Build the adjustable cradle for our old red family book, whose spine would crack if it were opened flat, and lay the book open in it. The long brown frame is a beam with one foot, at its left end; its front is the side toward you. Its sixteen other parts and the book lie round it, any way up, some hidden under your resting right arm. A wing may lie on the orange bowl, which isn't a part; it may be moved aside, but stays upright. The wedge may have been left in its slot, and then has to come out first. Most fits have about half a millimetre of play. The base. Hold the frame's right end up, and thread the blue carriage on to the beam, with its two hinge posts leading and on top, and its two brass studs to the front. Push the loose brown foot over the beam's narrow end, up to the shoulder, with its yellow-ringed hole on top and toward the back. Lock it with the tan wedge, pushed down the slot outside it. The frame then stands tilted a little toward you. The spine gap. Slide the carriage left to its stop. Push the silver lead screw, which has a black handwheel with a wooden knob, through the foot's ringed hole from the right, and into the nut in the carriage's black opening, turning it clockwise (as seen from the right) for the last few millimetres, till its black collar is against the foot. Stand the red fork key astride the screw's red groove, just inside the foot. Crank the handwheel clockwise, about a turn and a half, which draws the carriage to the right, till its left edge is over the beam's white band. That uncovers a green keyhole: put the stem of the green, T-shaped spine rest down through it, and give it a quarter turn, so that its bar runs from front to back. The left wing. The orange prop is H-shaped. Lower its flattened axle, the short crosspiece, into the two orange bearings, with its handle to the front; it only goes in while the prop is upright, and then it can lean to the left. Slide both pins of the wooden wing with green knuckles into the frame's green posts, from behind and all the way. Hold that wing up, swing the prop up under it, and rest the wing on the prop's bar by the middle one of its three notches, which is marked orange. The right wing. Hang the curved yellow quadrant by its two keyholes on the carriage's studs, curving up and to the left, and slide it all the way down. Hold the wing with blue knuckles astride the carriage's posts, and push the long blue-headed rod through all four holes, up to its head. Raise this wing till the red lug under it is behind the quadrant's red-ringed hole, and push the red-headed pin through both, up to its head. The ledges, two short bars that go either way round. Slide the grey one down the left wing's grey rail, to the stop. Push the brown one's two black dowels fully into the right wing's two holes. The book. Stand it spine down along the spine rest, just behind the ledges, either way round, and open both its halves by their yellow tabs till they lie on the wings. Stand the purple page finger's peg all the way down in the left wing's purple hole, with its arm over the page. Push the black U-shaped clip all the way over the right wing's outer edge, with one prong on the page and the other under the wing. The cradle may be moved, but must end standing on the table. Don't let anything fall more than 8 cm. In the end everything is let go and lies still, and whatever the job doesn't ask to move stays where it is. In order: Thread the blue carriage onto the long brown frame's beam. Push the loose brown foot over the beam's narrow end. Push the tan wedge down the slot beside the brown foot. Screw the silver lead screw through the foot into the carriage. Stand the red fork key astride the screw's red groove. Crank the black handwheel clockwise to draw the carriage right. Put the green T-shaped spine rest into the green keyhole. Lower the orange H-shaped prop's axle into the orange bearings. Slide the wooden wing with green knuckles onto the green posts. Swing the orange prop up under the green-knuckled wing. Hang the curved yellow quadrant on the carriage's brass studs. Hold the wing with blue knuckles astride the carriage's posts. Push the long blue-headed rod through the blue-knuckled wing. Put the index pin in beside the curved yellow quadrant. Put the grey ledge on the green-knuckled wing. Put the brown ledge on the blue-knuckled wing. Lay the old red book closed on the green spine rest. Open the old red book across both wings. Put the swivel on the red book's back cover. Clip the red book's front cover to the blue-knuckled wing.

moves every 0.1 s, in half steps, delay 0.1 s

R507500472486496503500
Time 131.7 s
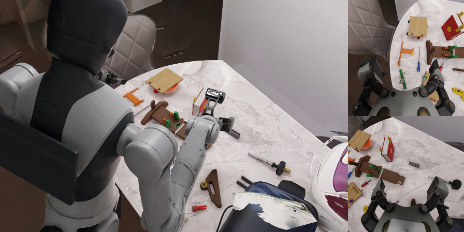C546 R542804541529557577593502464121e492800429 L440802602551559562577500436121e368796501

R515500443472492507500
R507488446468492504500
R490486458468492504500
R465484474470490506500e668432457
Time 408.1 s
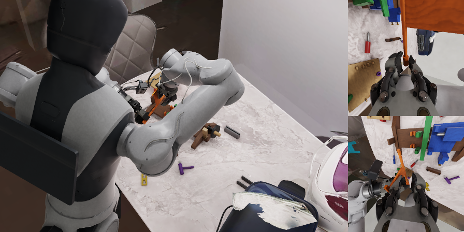C546 R488805568478593529573535442024e535709487 L474817551577545455528412461014e354773548

R506506502
R508502502e494492502
R508502502e494492502
R508500504
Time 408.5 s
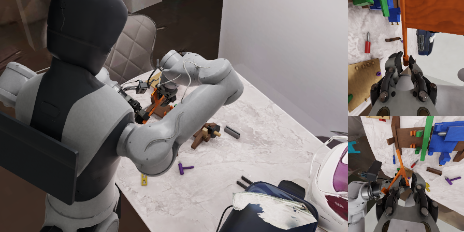C546 R488807568478593529573535441024e534710488 L474817551577545455528412461014e354773548

R508498504
R508498504
R508498504
R508498504
R508498504
R508500504
R506500502
R504500500
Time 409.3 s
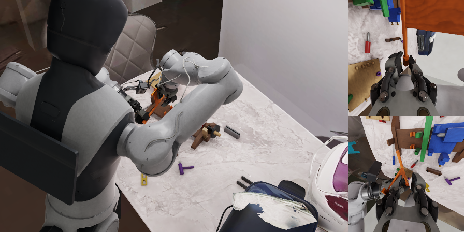C546 R488806568478593529573535441024e534709488 L474817551577545455528412461014e354773548

hold
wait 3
R502500500500502500476
R502500500500502500476
R500500500500500500488
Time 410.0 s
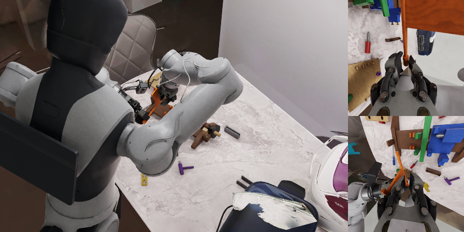C546 R489806568479593529573535441006e534709488 L474817551577545455528412461014e354773548

hold
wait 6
R506478492
R513458483
R511462489
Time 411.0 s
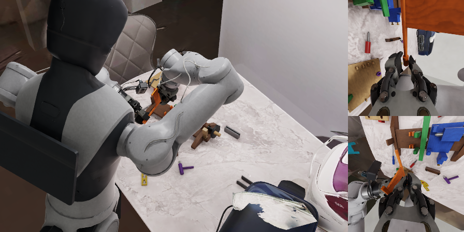C546 R490804567479594529573534441000e534708487 L474817551577545455528412461014e354773548

R510468493
R507468490
R508466492
R506472494
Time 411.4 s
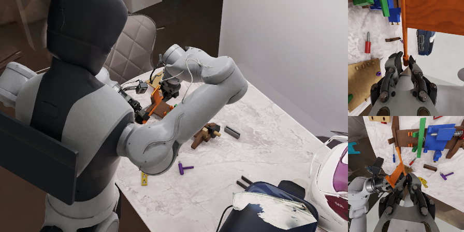C546 R492798565479593529573534441000e536703483 L474817551577545455528412461014e354773548

R504478494e493474490
R504482496e492474492
R506486496
R502486496
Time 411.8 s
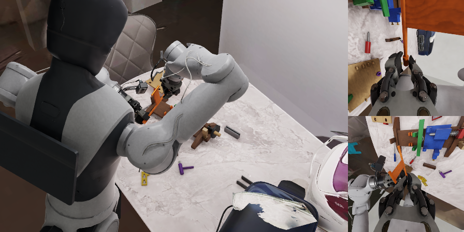C546 R492793564479593529573535441000e535699480 L474817551577545455528412461014e354773548

R502486496
R504486496
R504492496
R502496498e492488498
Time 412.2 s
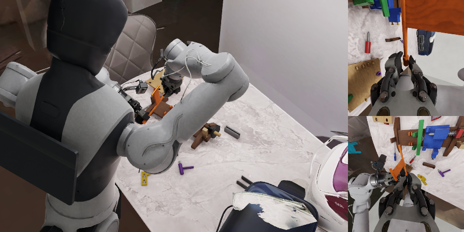C546 R493791563479593529573535441000e535698479 L474817551577545455528412461013e354773548

Re492488500
hold
hold
R484496509488494493530
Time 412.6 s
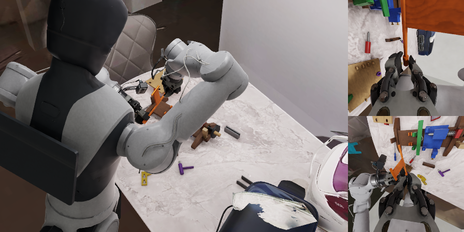C546 R493791563479593529573535441000e533696480 L474817551577545455528412461013e354773548

R471492518473488485530
R479490523485492489521
R481492521487494489505
R481494515481494487500e422486546
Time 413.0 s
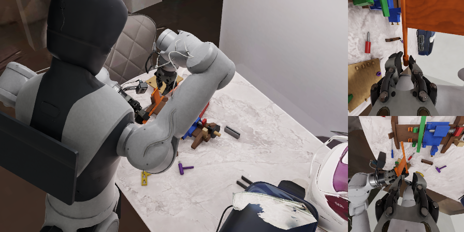C546 R489789565484598516578522441028e524694488 L474817551577545455528412461013e354773548

R477494521483492487500e412486547
R491496515491494490500
R495496514494496492500
R493496510492496492500
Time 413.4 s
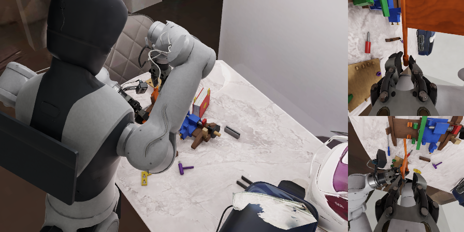C546 R485788567490599504582511443029e511693495 L474817551577545455528412461013e354773548

R489496513492496492500
R490498509492496494500e451504521
R493500510492496494500e453506518
R495496510491496490500
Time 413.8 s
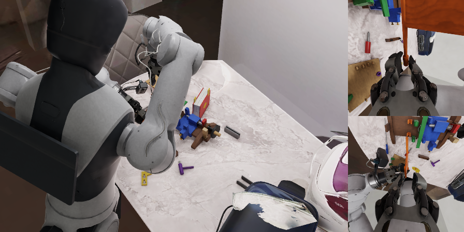C546 R483788568494600497584504445029e504694499 L474817551577545455528412461013e354773548

R493498510496498494500
R496502504
hold
hold
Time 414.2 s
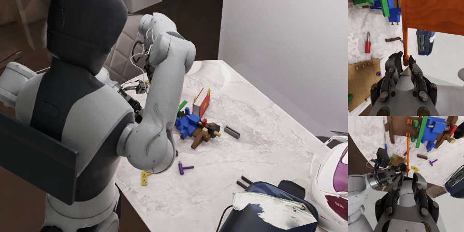C546 R482787569497600494585500447029e499695501 L474817551577545455528412461013e354773548

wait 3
R500522500
R500540498
R498532496
R500528496
R500528498
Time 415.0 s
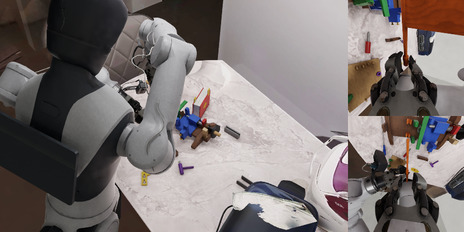C546 R482793569497600494584499446029e500698502 L474817551577545455528412461013e354773548

R500528496
R500520496
R500516498
R498516498
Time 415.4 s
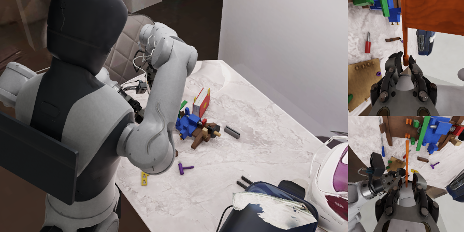C546 R483797569497600494584499446029e500700503 L474817551577545455528412461013e354773548

R498516498
R498514498
R498510500
R498510500
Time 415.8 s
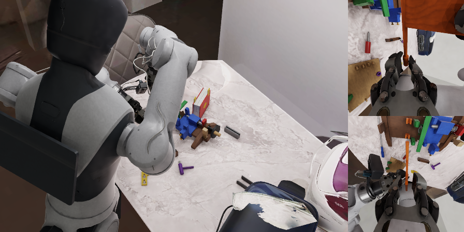C546 R483800568497600494584499446029e501701504 L474817551577545455528412461013e354773548

R500512500
R500508500
hold
hold
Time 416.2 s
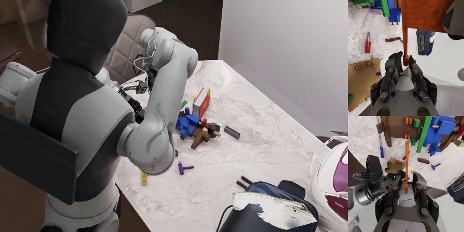C546 R483802568497600494584499446029e501702504 L474817551577545455528412461013e354773548

hold
hold
R498500500500500500470
R498500500500500500470
R500500500500500500483
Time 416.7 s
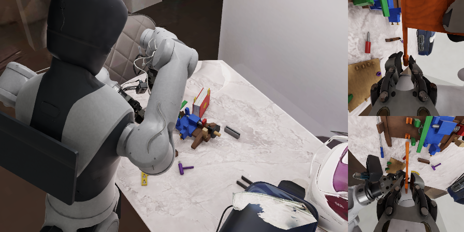C546 R482802568497600494584499446011e501702504 L474817551577545455528412461013e354773548

R500500500500500500495
R500500500500500500495
R500500500500500500495
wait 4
L500500500500500500520
L500498500500500500520
L500498500500500500515
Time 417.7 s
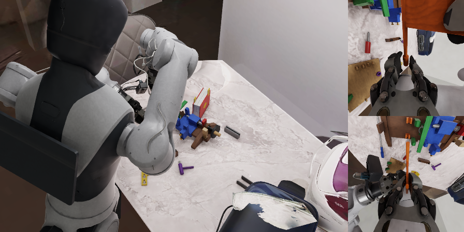C546 R482802568497600494584500446005e501702504 L474817551577545455528412461023e354773548

hold
hold
hold
R497502488514494507495 L483486511500500498495
R497502474529488515495 L465476524500500498495
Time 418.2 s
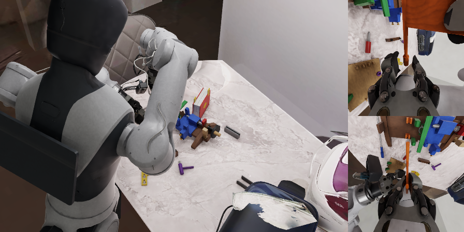C546 R482802568496600497585501447005e503701503 L474816551578545455528412461031e353772548

R496496460529488519495 L467476520486494507500
R496494460529488519495 L478476505473490511500
R494494462531488520495 L490482495469488512500
R496496462531488520495 L496488492469486512500
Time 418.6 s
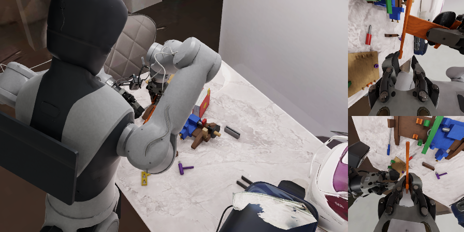C546 R481803562484597518588523459005e518695493 L469811554578543454534410475027e350770549

R498496462531488518495 L497488488467488512500
R500500460531488516495e577518436 L499488490467488512500
R500500460529488519495e575528436 L501488490469488512500
R496502460529488521495 L501488490469486512500
